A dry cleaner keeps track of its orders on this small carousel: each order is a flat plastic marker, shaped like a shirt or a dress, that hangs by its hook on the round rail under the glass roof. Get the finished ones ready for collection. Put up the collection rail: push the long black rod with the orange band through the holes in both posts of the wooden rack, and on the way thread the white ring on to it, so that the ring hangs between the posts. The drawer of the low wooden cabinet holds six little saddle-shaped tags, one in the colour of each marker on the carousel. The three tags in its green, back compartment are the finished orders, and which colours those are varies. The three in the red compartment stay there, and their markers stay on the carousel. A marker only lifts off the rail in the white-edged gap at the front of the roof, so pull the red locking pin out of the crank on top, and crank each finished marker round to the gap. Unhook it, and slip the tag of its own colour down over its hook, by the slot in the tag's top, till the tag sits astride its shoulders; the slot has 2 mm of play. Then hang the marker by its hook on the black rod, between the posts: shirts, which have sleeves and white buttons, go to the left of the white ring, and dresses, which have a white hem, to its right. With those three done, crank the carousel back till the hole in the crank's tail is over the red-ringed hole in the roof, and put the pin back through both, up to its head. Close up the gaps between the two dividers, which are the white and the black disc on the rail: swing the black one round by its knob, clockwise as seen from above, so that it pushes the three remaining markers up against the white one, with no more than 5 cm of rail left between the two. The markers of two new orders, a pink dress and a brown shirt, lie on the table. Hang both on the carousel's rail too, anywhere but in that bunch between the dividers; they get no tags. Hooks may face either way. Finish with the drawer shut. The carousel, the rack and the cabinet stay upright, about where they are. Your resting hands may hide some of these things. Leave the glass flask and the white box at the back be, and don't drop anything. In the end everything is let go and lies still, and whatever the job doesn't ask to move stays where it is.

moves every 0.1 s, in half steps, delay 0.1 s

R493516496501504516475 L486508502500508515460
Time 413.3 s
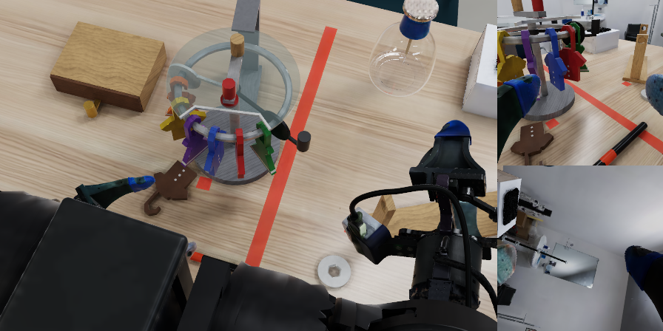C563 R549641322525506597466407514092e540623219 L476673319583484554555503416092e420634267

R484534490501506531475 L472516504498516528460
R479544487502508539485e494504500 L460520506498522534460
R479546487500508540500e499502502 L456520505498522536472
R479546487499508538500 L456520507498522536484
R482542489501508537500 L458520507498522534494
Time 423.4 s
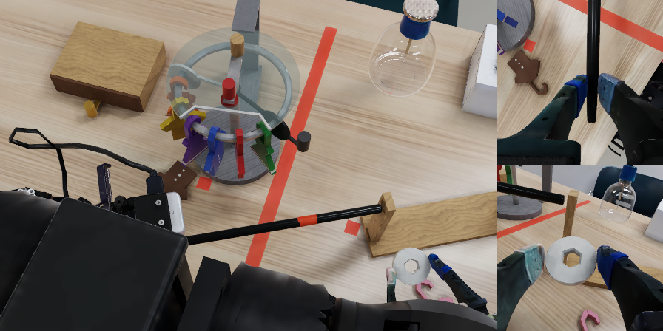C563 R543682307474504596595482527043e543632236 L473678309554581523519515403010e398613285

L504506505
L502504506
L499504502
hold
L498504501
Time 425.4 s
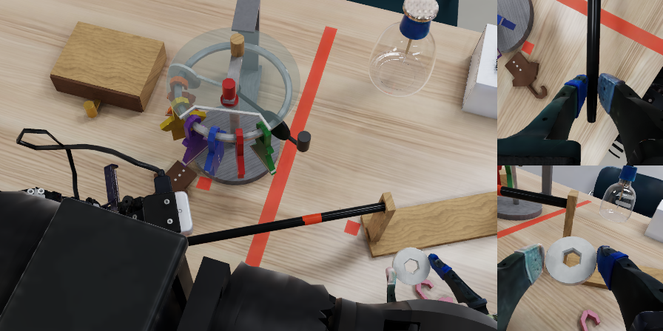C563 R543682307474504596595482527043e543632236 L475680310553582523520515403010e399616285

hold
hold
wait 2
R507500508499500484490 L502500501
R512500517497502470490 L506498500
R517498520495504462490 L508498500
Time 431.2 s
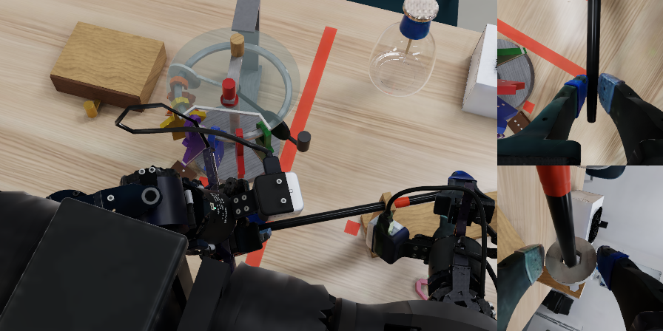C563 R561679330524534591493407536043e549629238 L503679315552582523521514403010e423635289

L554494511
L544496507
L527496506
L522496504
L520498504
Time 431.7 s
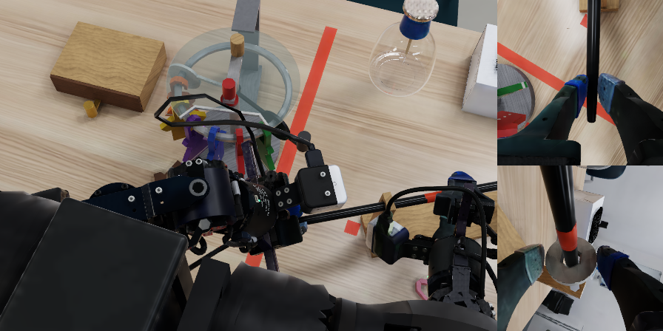C563 R561679330524534591493407536043e549629238 L513679317551583523520515403010e433638292

L522498504
L518498505
L518498503501500502490
L516498504
L518498503
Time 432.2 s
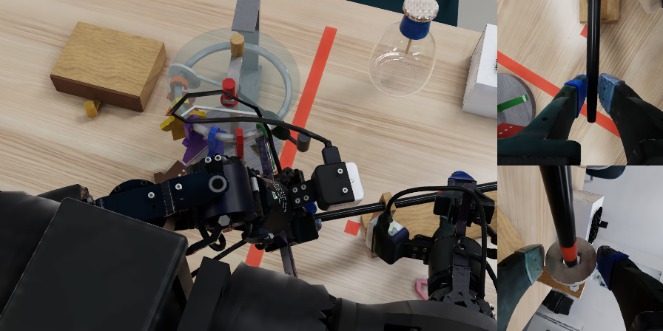C563 R561679330524534591493407536043e549629238 L516679318551583523520515403010e437638293

L511498503
L506500500
hold
hold
hold
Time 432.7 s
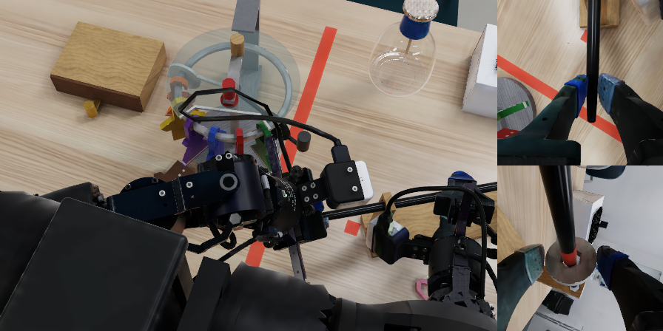C563 R561679330524534591493407536043e549629238 L518678318550583523520515403010e440639294

hold
L506500500
L513500502
L516500504
L516500504
L511498501
L511498501
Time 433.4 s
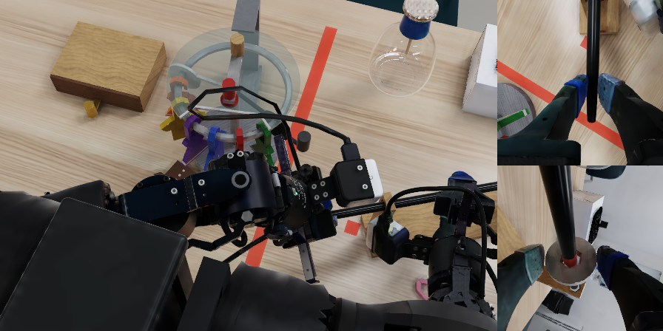C563 R561679330524534591493407536043e549629238 L521679319550583523520515403010e443639294

L513498502
L513500502e507494517
L507500502e503494516
hold
hold
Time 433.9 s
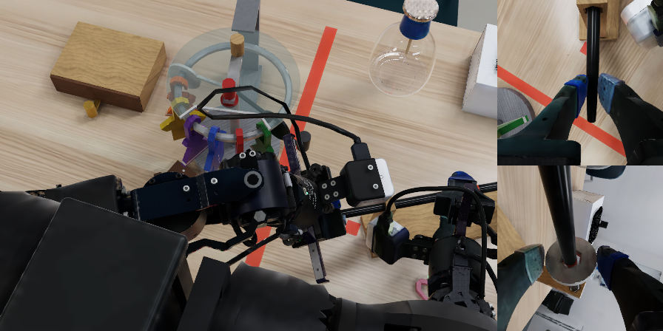C563 R561679330524534591493407536043e549629238 L523679319550583524520515403010e445638296

hold
hold
L515498502
L526498504
L527498506
L518498503
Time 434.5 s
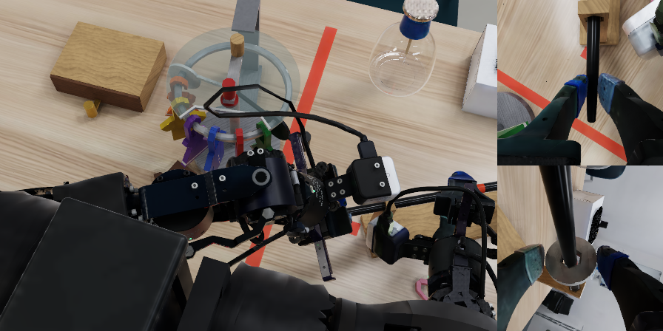C563 R561679330524534591493407536043e549629238 L526679320550583524520515403010e447638297

L515498502
L515500502e512492517
L518500503e513490521
L516498505
L516498505
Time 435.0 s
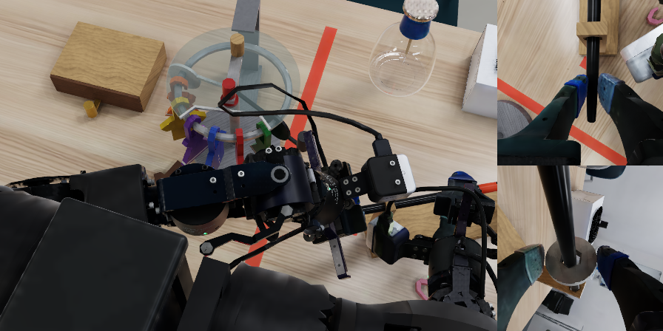C563 R561679330524534591493407536043e549629238 L530679320550583523520515403010e450636299

L513498502
L508498500498500501514
L504500499498500501508
L504498499500500500506
L505498494
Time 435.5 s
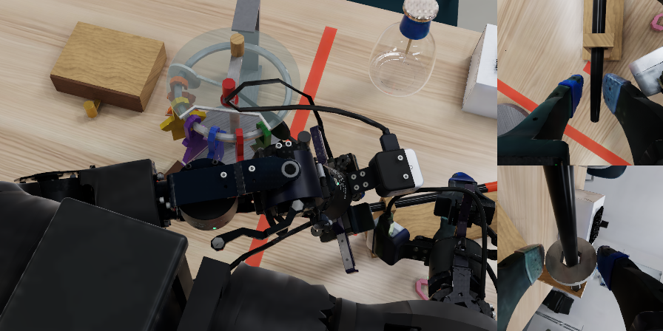C563 R561680329525534591493407536043e549629238 L531679322550583524521516403018e452636300

L504498493
L504500493
L503500495
L503500495
L503500497
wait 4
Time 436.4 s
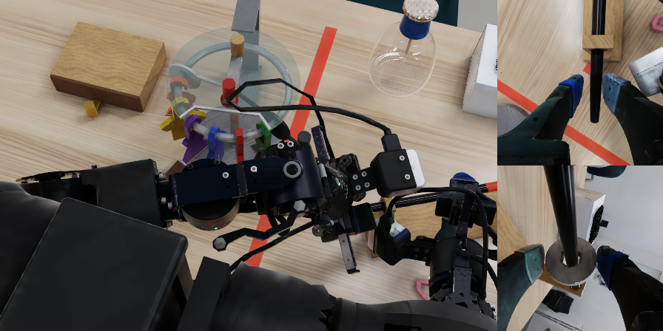C563 R561679329525534591493407537043e549629238 L531679322549583524521516403018e451636300

R500500500500500500518 L474486496499498498500
R500500500500500500518 L448470495501496498500
R500500500500500500516 L426468498501492498500
L414490514503480497518
L405510525505472496518
L413520523506474498511
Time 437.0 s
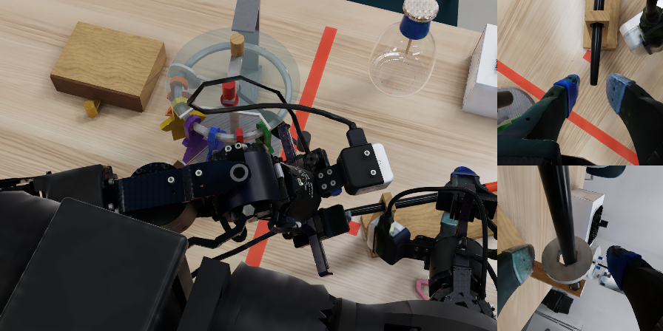C563 R561679330525534591493407536060e549629238 L522672320555579527527514405029e441637298

L412518521506472498500
L411514523507470496500
L416516519505474496500
L412518519506474498500
L410516519507472496500
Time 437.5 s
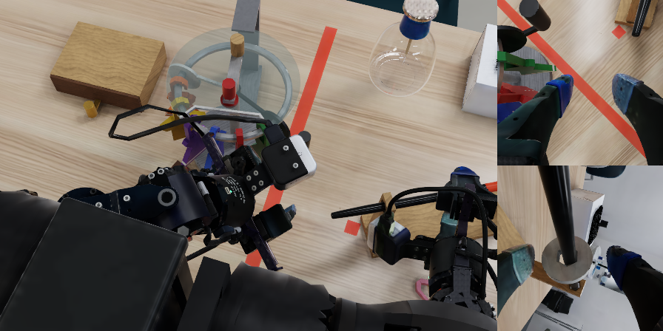C563 R561679330525534591493407536060e549629238 L506673324554573542547515413035e425635291

L414516518506474498500
R490488474501500504500 L414518518504474499500
R480476448500500506500 L415516522503474497500
R478472434498500507500 L411518525504474499500
R476474463500500515474 L413520529502476501500
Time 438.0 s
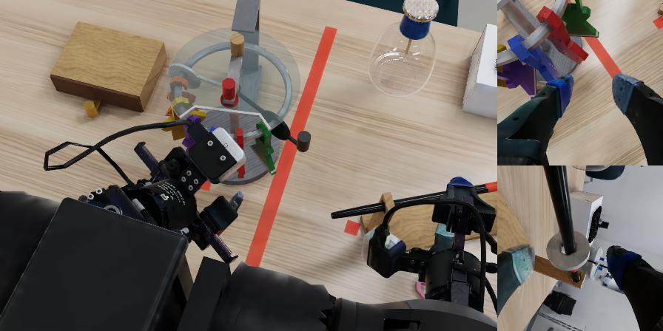C563 R558677323523534591496407536060e550626233 L489675328550567556566513426035e413630283

R474476491503500524474 L414522535502476501500
R475474506504502526485 L412524540502474501500e477480472
R484484503500500515500 L437518528501484504500e487488477
R483486505500498515500 L444520528497486503500
R481484506500500521500 L441522539498484501500
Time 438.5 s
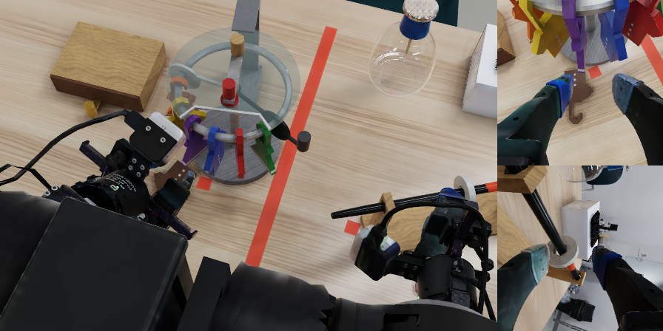C563 R552671321519536592512407534035e551623229 L475678335543564564578510438035e407626278

R476478510502500527500 L423524555501480502500
R483488505501500516500 L446516535499488504500
R485486505500500515500 L447516537499488504500
R479484506500500521500 L441518545499484502500
R473478508502500527500 L426522558499480502500
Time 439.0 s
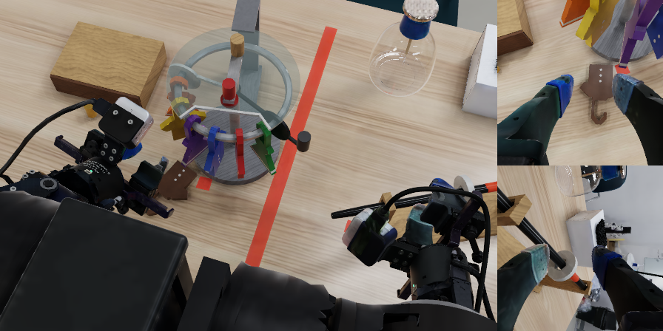C563 R548668323513538592529410533035e551622228 L464683343537566566585506447035e406625278

R485486505501498516500 L450510542501488504500
R485486505501498516500 L450510542501488504500
R481486506500500521500 L444514549500484500500
R473478508501500525500 L428518560501480502500
R483486505501500516500 L450508542501488504500
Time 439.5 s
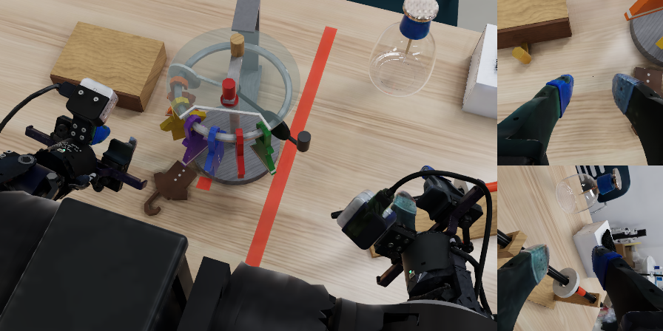C563 R543663325505538592546417532035e551622228 L452688352530567568590503457035e407626280

R481484506503500518500 L452508542501488502500
R475484508501500525500 L446512548500484500500
R469478509502500527500 L430516559500480500500
R466472512504500532500 L446520556500484500500
R463468516503500539500 L456526553501486502500
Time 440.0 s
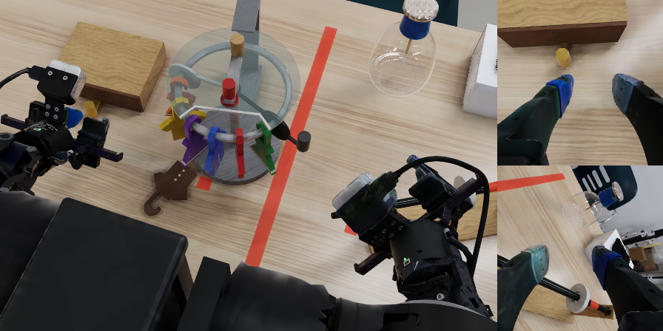C563 R537660327498538593562428531035e550623228 L441693362524567570595500468035e409627284

R459466517504500541500 L478514536501492502500
R458462519506502540500 L487502521
R452464521504500541500 L492496509
R449468524504500541500 L491498505
R443474526504500541500e461532516 L489500504
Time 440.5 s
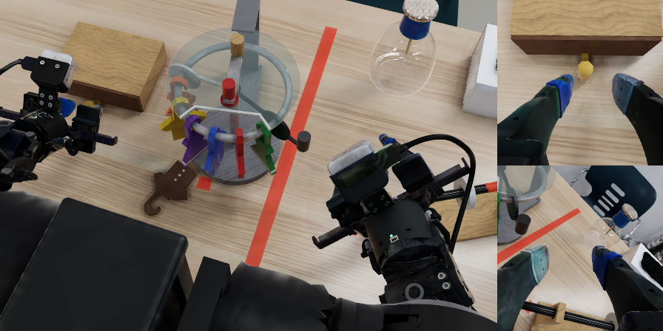C563 R526652331486532594584453529035e546627229 L438695367521567571596499472035e413630288

R434482524502498541500 L489498504
R430494525499496538500 L490498503
R429504526499494532500 L494498502
R434508524497494526500
R436512524499494523500
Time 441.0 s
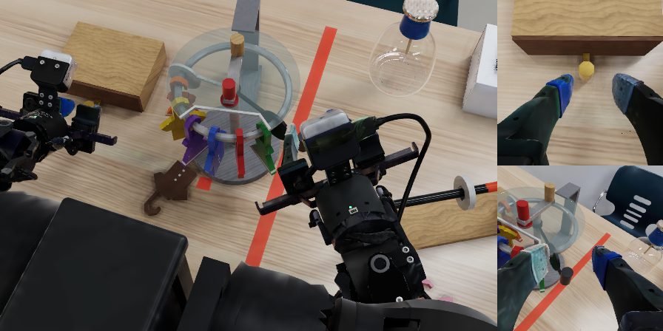C563 R510649337475525593593481530035e537634235 L438695367521567571596500472035e413630288

R440512523500494519500
R445514519499494517500
R455510516500494515500
R466508512501496510500
R475506514500496506500
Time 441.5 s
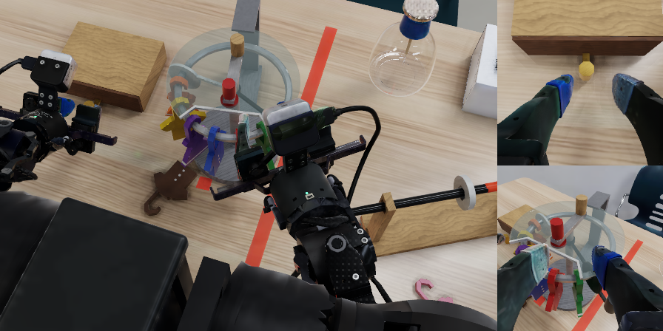C563 R498652341468522592594495534035e530638240 L438695368521567571596500472035e413630288

R481506514
R484504515501498504500
R485504511
R486504510
R486504510499498502500
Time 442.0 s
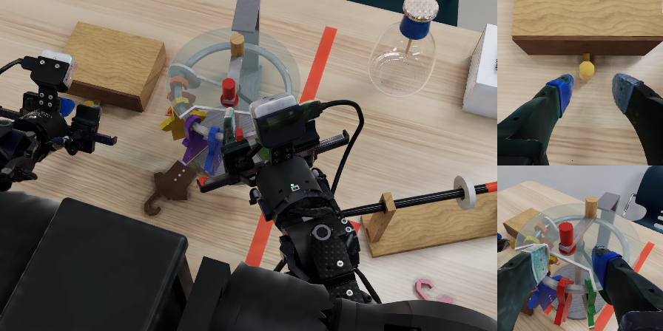C563 R494654344466521592594498535035e527639244 L438695368521567571596500472035e413630288

R487502512
R490502509
R493502504
R494500502
R496498501
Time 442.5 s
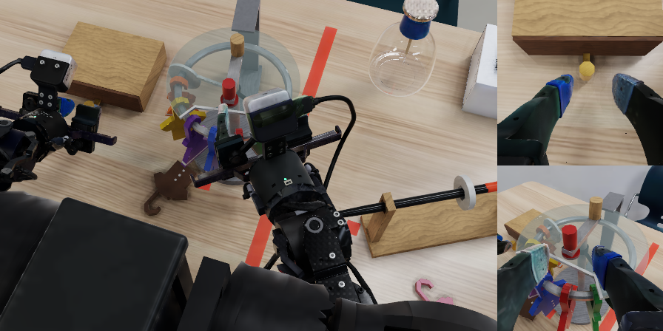C563 R493655346465521591593499536035e526640246 L437695368521567571596500472035e413630288

R496498501
R496498501
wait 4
R495504510 L498510507
R491508517 L497516511
R491510519 L498518513
R495506512 L509510508
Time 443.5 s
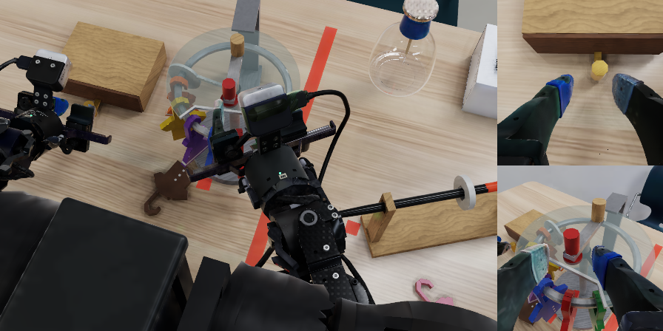C563 R491656348465521591593500536035e525640248 L435697369519568571596502473035e414630289

R497504509 L509510508
R495504510e510500514 L509510508
R495504512e512500517 L509514508
R495506512502500501500 L511514509
R502510512 L511514509
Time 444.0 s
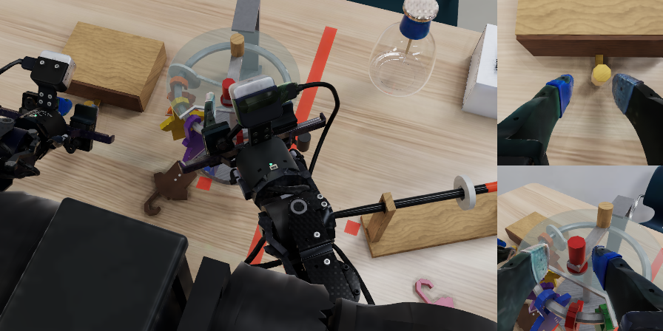C563 R489657351464520591593500537035e525640252 L435700371519568571596502473035e417631292

R502508506500500500465 L510506505501500498464
R501498502500500500465 L509502503502500499464
R500498500500500500479 L504500501502500499478
R500500500500500500485 L500500500500500500485
R500500500500500500485 L498500501500500500485
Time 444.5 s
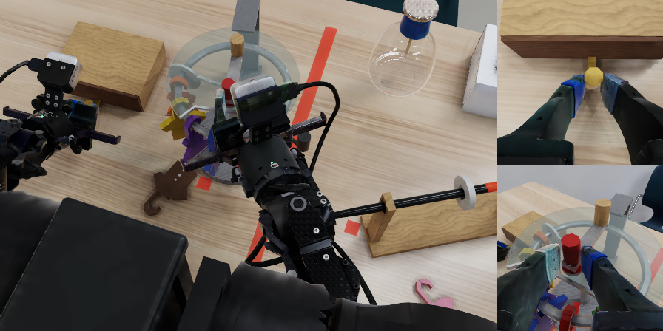C563 R489658352465520591593500536016e525640253 L437701371520567571596500472015e419632293

R500500500500500500485 L500502500500500500485
L502502499
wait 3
R500484500 L493500477
R500470500 L487500456
R500458500 L481502439
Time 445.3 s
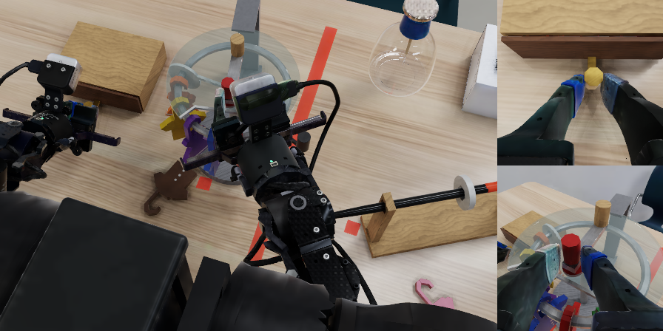C563 R489657352465521591593500536016e526640253 L437701369520567571596500473015e418632291

R502458499 L480502435
R511476482486498496490 L479502433
R519492465470498492490 L479502433
R524510455464498490490e531494484 L481502439
R522526449462496491490e529494487 L483502445
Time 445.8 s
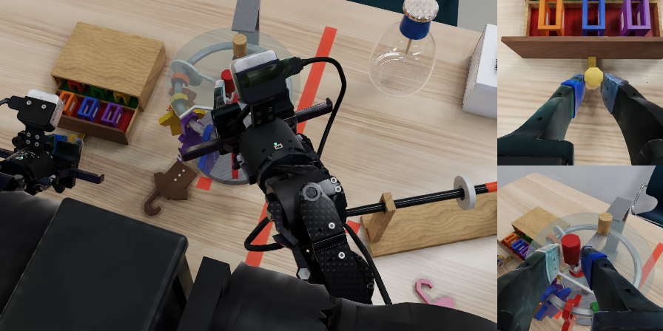C563 R490651348463533587592503538015e528640252 L433701355520567572596500472015e411629281

R522538449461494489490 L487502458
R521534452464496490490 L490502467
R525538451462496491490 L494500481
R525538451462496491490 L496500489
R525538451461496489490 L499500496
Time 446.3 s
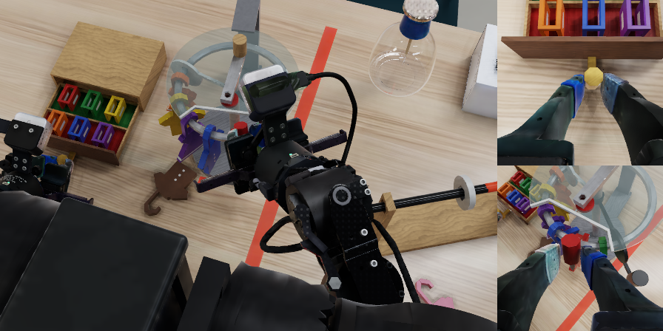C563 R494660335463564567591510541015e533639250 L431701348520567572596500472015e408627276

R523536451461496489490
R526538454462498486490
R530542453462498486490
R528548449464498484490
R528554448463500482490
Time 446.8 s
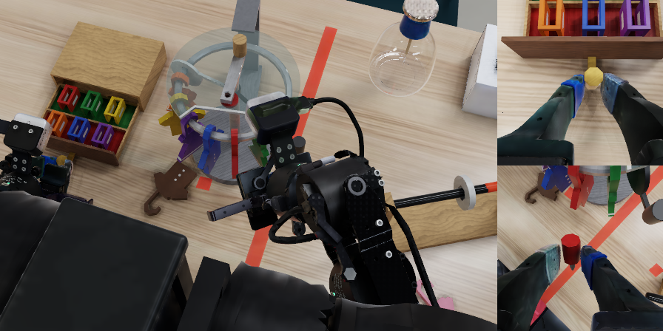C563 R498670322468586540590515541015e535638252 L431701348520567572596501472015e408627276

R519536465478500488490
R520536469481500487490
R523548459476500482490e521494506
R521548458476500482490e524492509
R524548461480500481490
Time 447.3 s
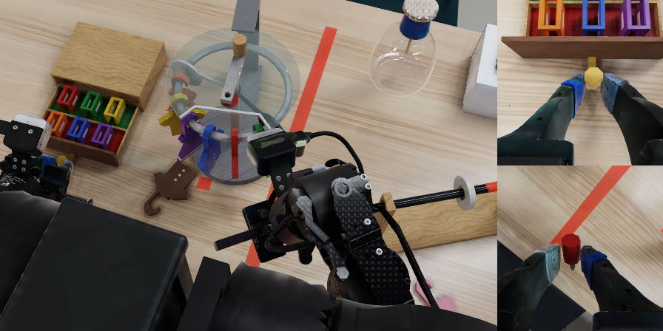C563 R502681312479596520592512538015e536638253 L431701348520567572596501472015e408627276

R525554459479500479490
R524556457477500480490
R521552458478500484490
R514546462481502485490e503498510
R513542467483502486490e506498513
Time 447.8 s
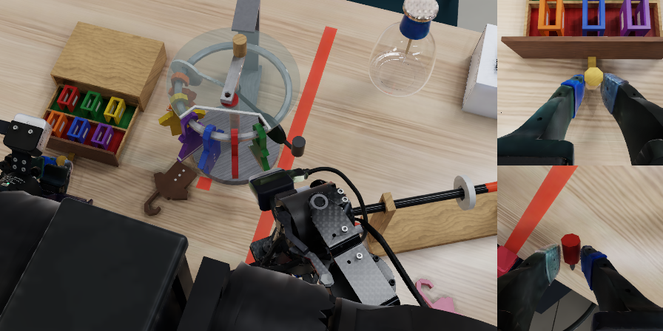C563 R507693303494600503593505537015e537637254 L431701348520567572596501472015e408627276

R514532477488500487490
R513520488493500492490
R506518494
R501518498
R501520498499500498490
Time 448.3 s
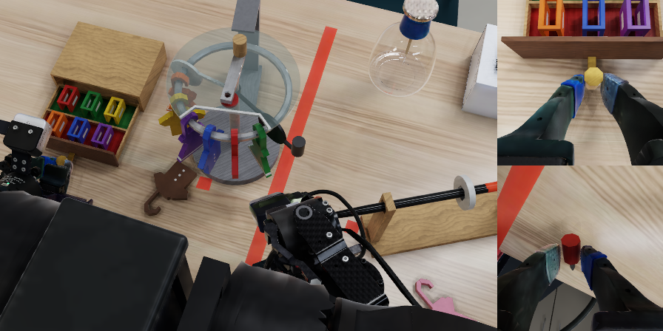C563 R509700298501600495593501537015e538637256 L431701348520567572596501472015e408627276

R499518496e505498511
R499518496e506496513
R504516501499500498490
R512516498
R506510498
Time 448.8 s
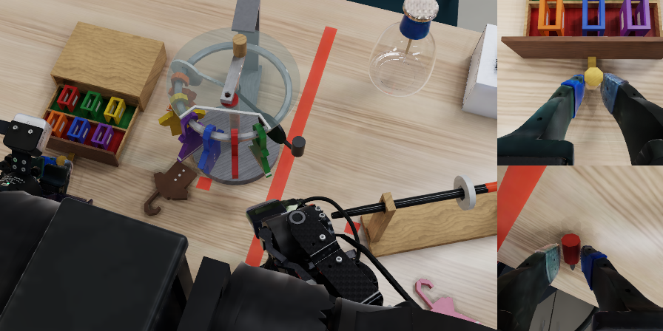C563 R509704298501600494593501537015e538637257 L431701348520567572596501472015e408627276

R504506499499500498515
R502502501499500498515
R500502500500500500513
hold
hold
